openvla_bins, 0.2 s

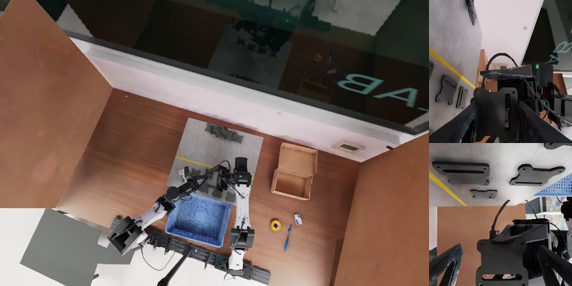R -23 176 1259, -86 5 52, -13 94 -31, 78. L -44 172 1250, 86 -47 18, 3 -30 -95, 39. Camera 1475, -1 -27 -96

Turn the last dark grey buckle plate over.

128 128 128 128 128 128 214 128 128 128 128 128 128 0
